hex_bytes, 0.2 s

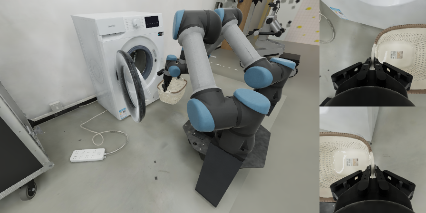R 194 631 1362, -14 99 8, 50 0 87, 10. L 47 634 1106, -15 99 8, 50 0 86, 10. Camera 948, 0 60 80, 100 0 0

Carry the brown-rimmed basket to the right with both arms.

7B68747C87F8804810FEE7CC8787CF7EF80680AFFF
